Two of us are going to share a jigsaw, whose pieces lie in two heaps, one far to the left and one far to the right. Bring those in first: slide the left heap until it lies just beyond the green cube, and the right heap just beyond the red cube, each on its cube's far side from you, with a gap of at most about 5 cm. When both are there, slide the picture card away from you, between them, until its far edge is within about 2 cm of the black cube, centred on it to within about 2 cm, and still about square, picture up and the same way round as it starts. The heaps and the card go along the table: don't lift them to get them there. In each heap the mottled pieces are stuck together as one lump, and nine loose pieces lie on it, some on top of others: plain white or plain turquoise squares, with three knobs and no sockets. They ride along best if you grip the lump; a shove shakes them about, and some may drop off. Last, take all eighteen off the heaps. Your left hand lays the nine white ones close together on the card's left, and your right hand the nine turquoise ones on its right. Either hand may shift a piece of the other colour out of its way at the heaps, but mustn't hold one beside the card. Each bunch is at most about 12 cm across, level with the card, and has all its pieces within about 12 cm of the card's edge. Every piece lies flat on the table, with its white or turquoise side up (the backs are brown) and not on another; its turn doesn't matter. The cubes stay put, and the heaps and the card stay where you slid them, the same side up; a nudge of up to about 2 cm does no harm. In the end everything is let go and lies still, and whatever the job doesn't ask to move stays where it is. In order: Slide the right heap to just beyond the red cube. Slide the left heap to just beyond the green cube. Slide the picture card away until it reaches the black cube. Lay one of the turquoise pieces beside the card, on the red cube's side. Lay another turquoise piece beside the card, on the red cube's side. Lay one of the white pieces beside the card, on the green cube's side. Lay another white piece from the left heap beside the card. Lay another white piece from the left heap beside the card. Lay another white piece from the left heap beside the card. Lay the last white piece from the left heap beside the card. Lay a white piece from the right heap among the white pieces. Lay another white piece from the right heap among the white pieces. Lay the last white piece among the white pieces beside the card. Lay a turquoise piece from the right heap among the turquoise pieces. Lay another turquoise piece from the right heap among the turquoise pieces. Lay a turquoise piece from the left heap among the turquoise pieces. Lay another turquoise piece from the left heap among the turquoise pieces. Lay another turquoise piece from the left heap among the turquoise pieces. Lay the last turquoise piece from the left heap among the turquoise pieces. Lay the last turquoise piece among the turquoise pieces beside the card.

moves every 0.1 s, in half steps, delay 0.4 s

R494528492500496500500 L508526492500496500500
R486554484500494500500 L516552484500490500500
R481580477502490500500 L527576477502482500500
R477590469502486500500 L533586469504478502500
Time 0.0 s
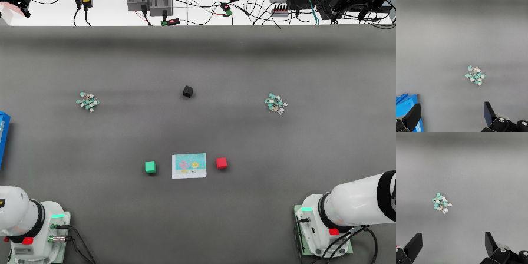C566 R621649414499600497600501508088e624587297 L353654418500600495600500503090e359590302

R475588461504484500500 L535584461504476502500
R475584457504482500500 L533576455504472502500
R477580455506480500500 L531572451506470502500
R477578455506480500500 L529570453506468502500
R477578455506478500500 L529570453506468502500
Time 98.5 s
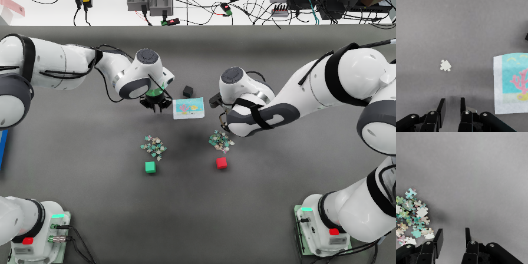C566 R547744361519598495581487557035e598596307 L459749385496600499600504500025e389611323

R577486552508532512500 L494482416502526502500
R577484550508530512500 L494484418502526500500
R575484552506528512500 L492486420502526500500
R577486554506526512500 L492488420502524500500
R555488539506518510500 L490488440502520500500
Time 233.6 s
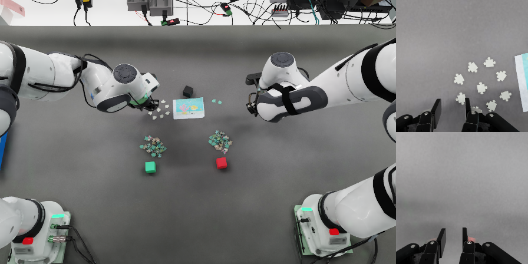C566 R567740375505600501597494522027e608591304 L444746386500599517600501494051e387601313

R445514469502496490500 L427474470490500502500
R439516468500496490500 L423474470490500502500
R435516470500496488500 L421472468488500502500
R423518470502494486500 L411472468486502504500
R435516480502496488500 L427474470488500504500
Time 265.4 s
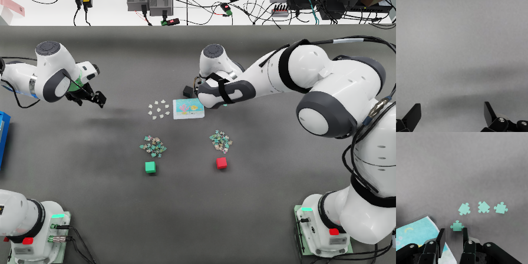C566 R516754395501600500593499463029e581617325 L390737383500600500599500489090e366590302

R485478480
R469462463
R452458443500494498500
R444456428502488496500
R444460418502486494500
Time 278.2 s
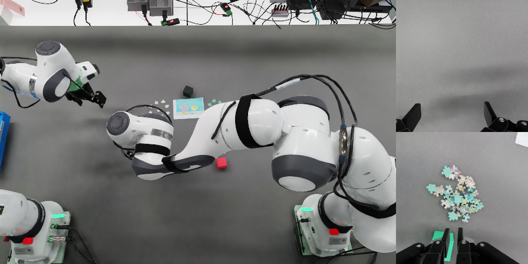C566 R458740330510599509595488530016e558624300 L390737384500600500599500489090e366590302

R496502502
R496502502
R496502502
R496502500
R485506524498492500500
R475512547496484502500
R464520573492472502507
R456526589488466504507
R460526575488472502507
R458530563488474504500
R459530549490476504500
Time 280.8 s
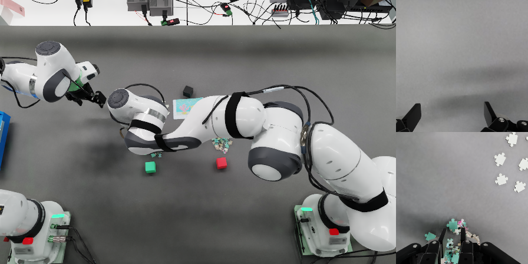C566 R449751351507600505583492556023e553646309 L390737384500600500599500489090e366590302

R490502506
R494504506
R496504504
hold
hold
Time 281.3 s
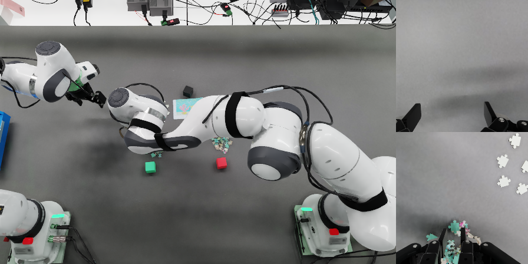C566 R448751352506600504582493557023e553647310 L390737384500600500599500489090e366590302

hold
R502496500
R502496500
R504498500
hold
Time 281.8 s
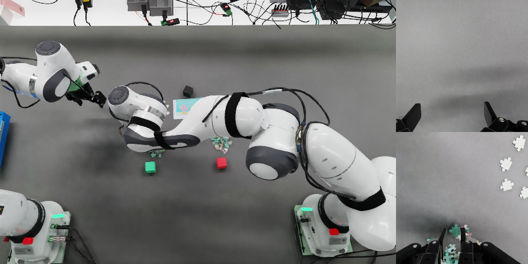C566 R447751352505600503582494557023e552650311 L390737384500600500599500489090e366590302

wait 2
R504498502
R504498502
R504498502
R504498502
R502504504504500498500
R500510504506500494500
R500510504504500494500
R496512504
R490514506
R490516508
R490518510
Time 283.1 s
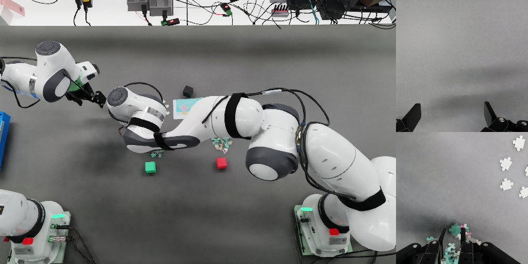C566 R448751352507600504581492558023e552650310 L390737384500600500599500489090e366590302

R490516508
R490514508
R490512508
R488510508
R488510508
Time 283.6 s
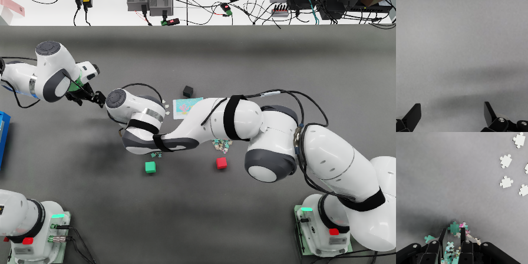C566 R449752352508600504581491558023e551651310 L390737384500600500599500489090e366590302

R488510508
R490510506
R494508504
R496504502
hold
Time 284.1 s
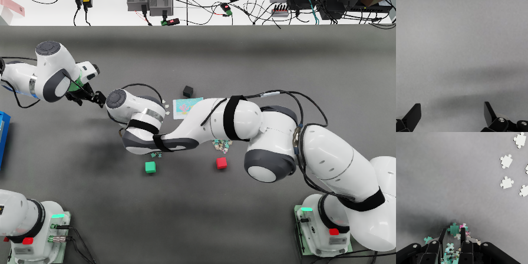C566 R448753352508600504581491558023e551652310 L390737384500600500599500489090e366590302

hold
hold
hold
hold
hold
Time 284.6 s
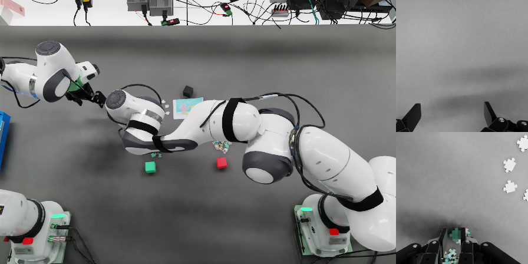C566 R447754353508600505581491558023e551654309 L390737384500600500599500489090e366590302

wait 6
R502500500500500500492
R502500500500500500492
R502500500500500500493
hold
hold
hold
hold
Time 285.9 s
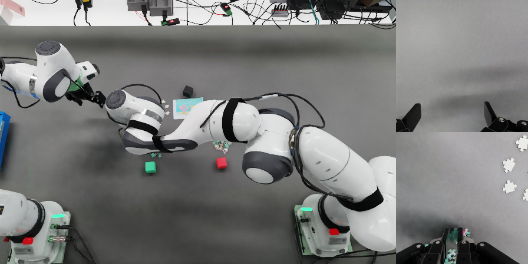C566 R447754353508600505581491557016e551654309 L390737384500600500599500489090e366590302

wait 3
R502492498
R500484498
R504466492
R506450486
R513446478
R519446472
R517464474
R513480480
R506494488
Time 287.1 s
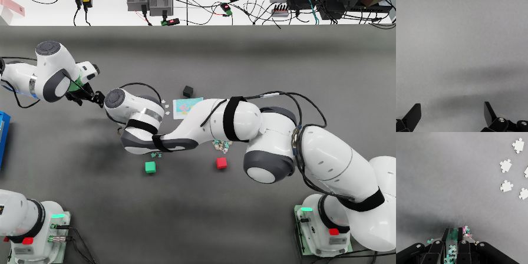C566 R447751352507600506582491557016e551651309 L390737384500600500599500489090e366590302

R500502492
R496504496
R494502498
R494498498
R496496498
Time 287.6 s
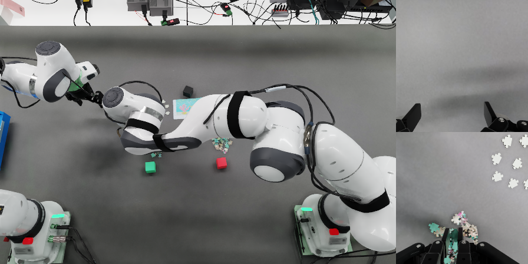C566 R450745349509599506581489557016e553643308 L390737384500600500599500489090e366590302

R496496498
R498498498
hold
hold
hold
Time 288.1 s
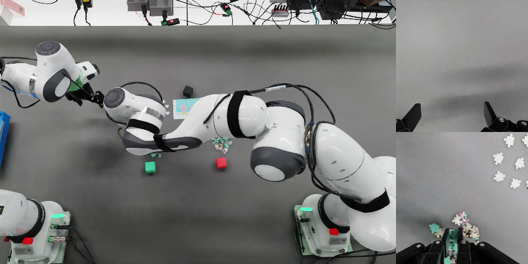C566 R449745349508600505581491557016e553643309 L390737384500600500599500489090e366590302

R526502513
R553502527500498500500
R565500534
R581496542498492500500
R589492542498488500500
R595492543498486502500
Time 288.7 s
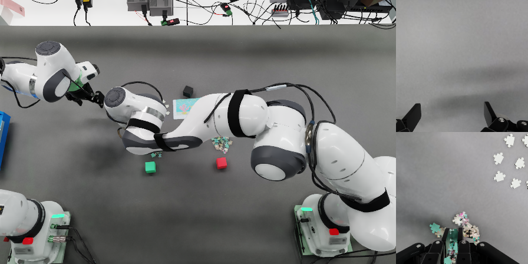C566 R450746350507600505582491557016e555641310 L390737384500600500599500489090e366590302

R575494528498488502500
R577494528498486502500
R577496530498484502500
R583498536496482502500
R567496530498486502500
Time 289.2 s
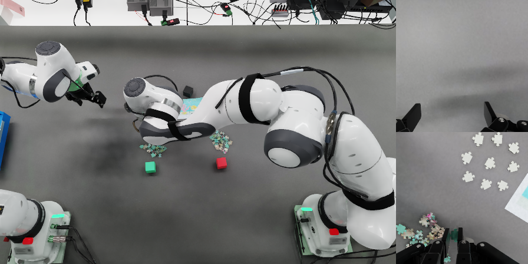C566 R465746359506600504580493559016e562631314 L390737384500600500599500489090e366590302

R569496534498486502500
R571496536498484502500
R579496540496482504500
R563496532498484504500
R565496534496486504500
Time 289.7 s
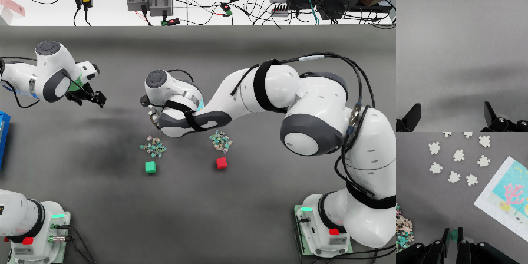C566 R478746366505600503576495565016e570622318 L390737384500600500599500489090e366590302

R569496536498486504500
R575496540496484504500
R559494532498486504500
R561494534498488504500
R563494536498488504500
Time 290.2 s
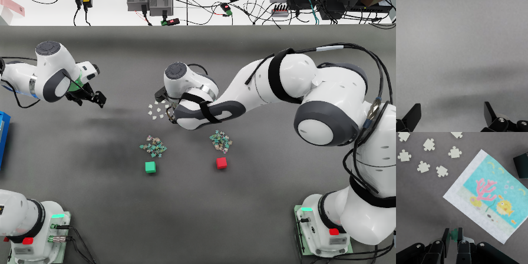C566 R491747372503600502570497571016e577617321 L390737384500600500599500489090e366590302

R573496540496488504500
R557496534496490504500
R561498536498494504500
R561498538498496504500
R569500542498496504500
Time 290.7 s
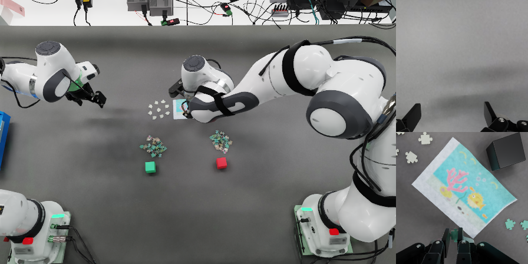C566 R505747380502600501565498576016e584614323 L390737384500600500599500489090e366590302

R555498533
R557504538
R561508540
R545506531
R527508523
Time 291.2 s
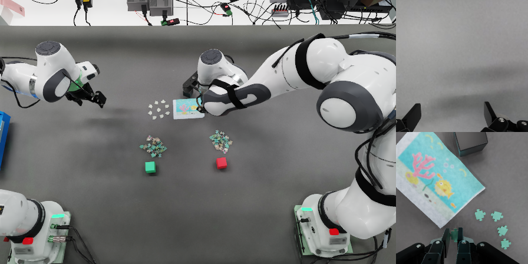C566 R516748386502600500564499577016e590612325 L390737384500600500599500489090e366590302

R510508514
R498508508
R494508508
R494510510
R494512512
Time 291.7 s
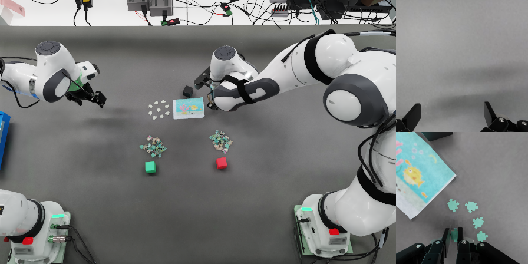C566 R526751391501600500564499577016e594611328 L390737384500600500599500489090e366590302

R492512514
R492512514
R492512516
R492514516
R492514516
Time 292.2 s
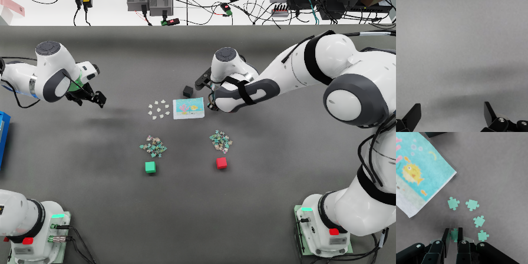C566 R527752390501600499564500577016e594611328 L390737384500600500599500489090e366590302

R492514516
R492514516
R492512518
R492510516500498502508
R490506514500498502508
R490502512500500502507
R492500510
R496500506
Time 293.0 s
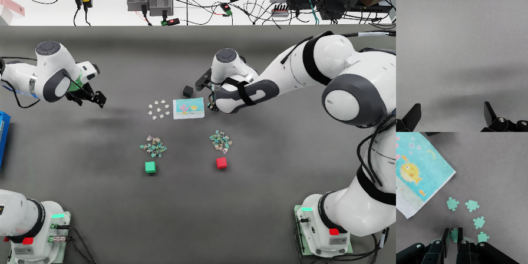C566 R527753390501600500563500578016e593612328 L390737384500600500599500489090e366590302

hold
hold
hold
R502498496
R502498496
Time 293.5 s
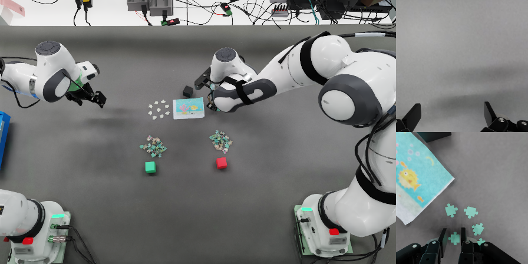C566 R525754392499600500563500578023e592613328 L390737384500600500599500489090e366590302

R484482484
R465466471
R443460454498498498500
R432456442498496496500
R430458436496496496500
R430464436496496496500
R432472438496496496500
R435476444496496494500
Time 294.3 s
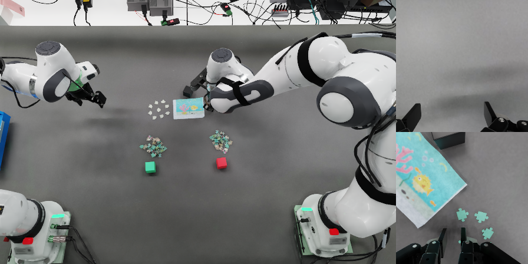C566 R520752389499600500561501579023e591613327 L390737384500600500599500489090e366590302

R433482444494494494500
R429488444494494496500
R425494446492494496500
R423500446492494496500
R421502448492494496500
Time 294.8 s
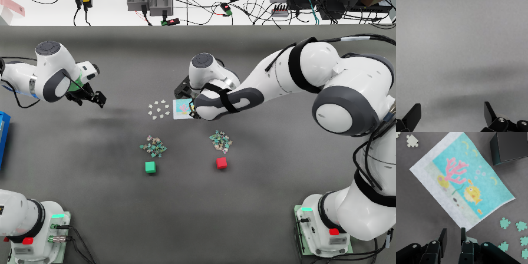C566 R504747376501600497555502583023e585613323 L390737384500600500599500489090e366590302

R421502450492494496500
R421502450492494496500
R419502448492494496500
R421502450494494496500
R419504450494494496500
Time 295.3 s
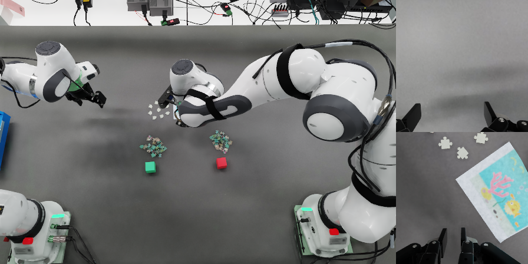C566 R492746366503600494549504587023e579616322 L390737384500600500599500489090e366590302

R419506450494496496500
R419506452494496498500
R423508456
R431508462496500498500
R443508468
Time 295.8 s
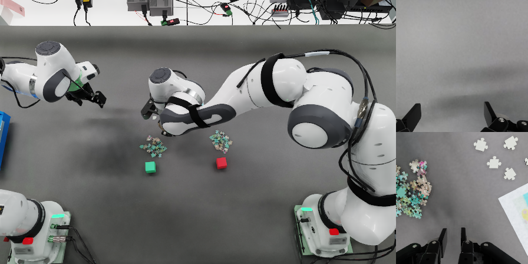C566 R478746355506599490542507591023e571623320 L390737384500600500599500489090e366590302

R453506477
R460504483
R468504487498506498500
R476504491498506498500
R480504493498506498500
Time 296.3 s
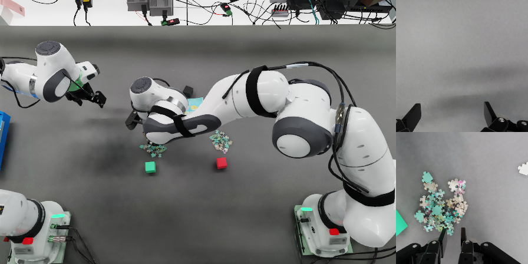C566 R465747346507599488537509592023e564631318 L390737384500600500599500489090e366590302

R482504494500506498500
R482504492500506498500
R482504492500508498500
R484502494500508498500
R490500498500508498500
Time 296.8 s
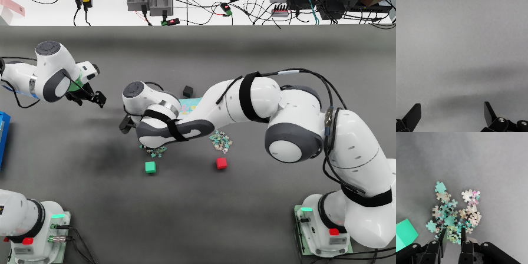C566 R460749343507599487537510593023e561635316 L390737384500600500599500489090e366590302

R494500502500506498500
R498498504500506498500
R498496504500506498500
R498496504500506498500
R498496504
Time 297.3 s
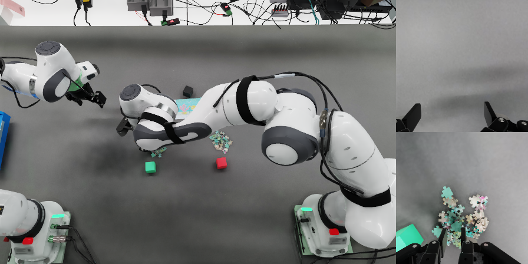C566 R458750341507599487537510592023e559637316 L390737384500600500599500489090e366590302

hold
R500500504
R502502504
R504502506
R504502504
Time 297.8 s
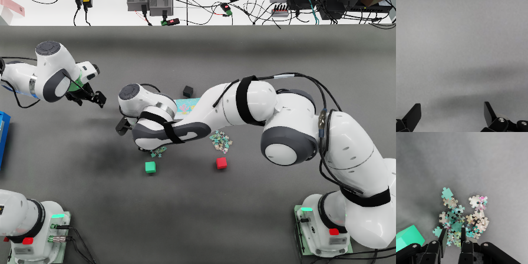C566 R457750341507599486539510592023e559638316 L390737384500600500599500489090e366590302

hold
hold
hold
hold
hold
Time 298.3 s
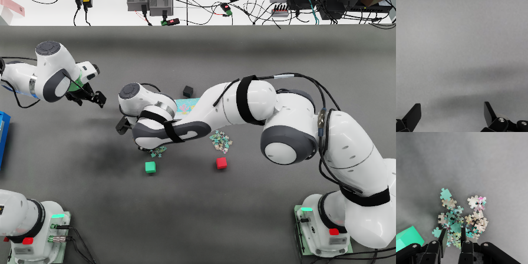C566 R457750341507599486540510591023e559639316 L390737384500600500599500489090e366590302

hold
R502500500502500500509
R502500500502500500509
R502500500500500500508
hold
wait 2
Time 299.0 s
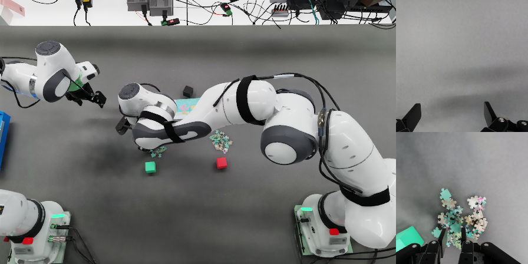C566 R457750341507599487539510591028e559639316 L390737384500600500599500489090e366590302

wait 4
R500500500502484500494
R498500500502470502494
R498498502504456502495
R498498500504450502500
R498500500504446502500
R498500500502446500500
R498502500502446500500
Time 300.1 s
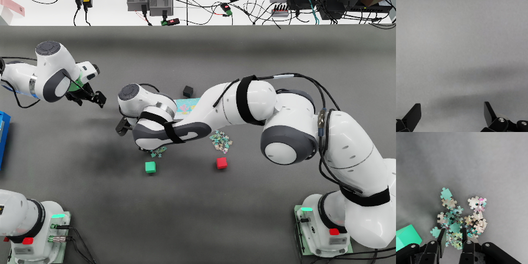C566 R457750342508599488533509594026e559639316 L390737384500600500599500489090e366590302

R496502502502446500500
R496508500502462500500
R498514500500476498500
R498516500500488498500
R498516500500492498500
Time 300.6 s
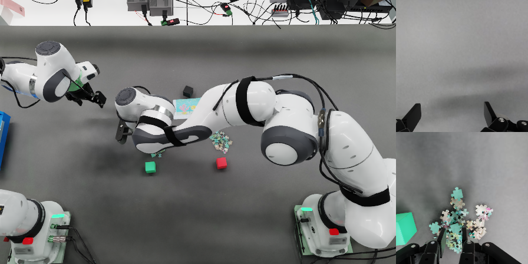C566 R457750342509599493501507600026e559639316 L390737384500600500599500489090e366590302

R496514502500494500500
R494510502
R494508504
R492508504
R492506504
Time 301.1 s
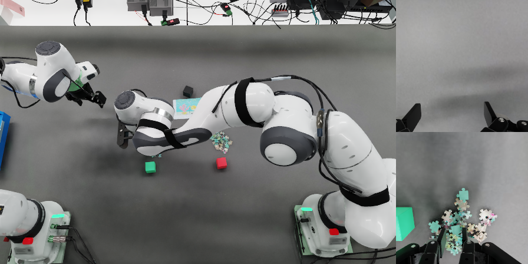C566 R458752341510599494491507599026e558639316 L390737384500600500599500489090e366590302

R492506504
R492506504
R492506504
R492504504
R492504504
R492502502
R492500502
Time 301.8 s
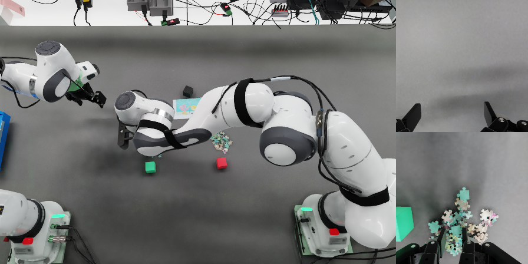C566 R458752341511599494490507599026e558640316 L390737384500600500599500489090e366590302

R494498502
R494498502
hold
hold
hold
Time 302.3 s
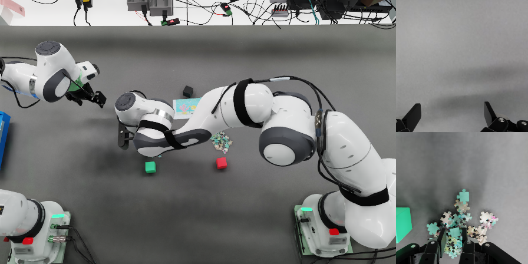C566 R457753341510599495488507599026e558640316 L390737384500600500599500489090e366590302

R504500498
R504500498
R504498498
R504498498
R504498500
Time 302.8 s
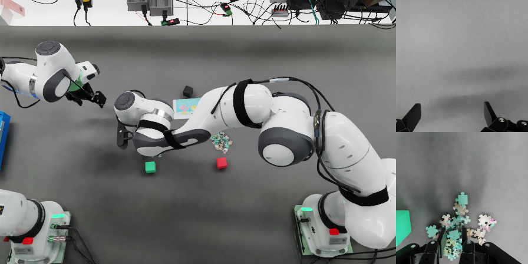C566 R456753342510599495488507599026e558641316 L390737384500600500599500489090e366590302

R504498500
hold
hold
R502500500
R502500500500500500491
R502500500500500500491
R502500500500500500492
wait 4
